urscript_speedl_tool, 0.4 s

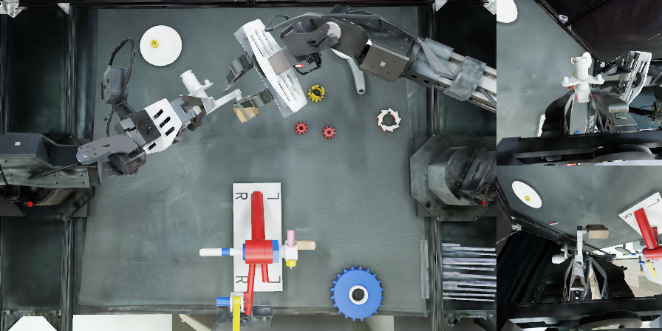R -33 596 158, -64 74 -22, 52 20 -83, 26. L -84 602 137, 61 58 54, 57 -79 20, 29. Camera 832, -1 100 6, 100 1 0

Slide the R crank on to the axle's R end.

speedl(in_tool([0.000, 0.001, -0.001, 0.00, 0.00, 0.00]), a=5) # right
rq_move(144) # right
speedl(in_tool([-0.001, -0.003, 0.000, 0.00, 0.00, 0.00]), a=5) # left
rq_move(255) # left
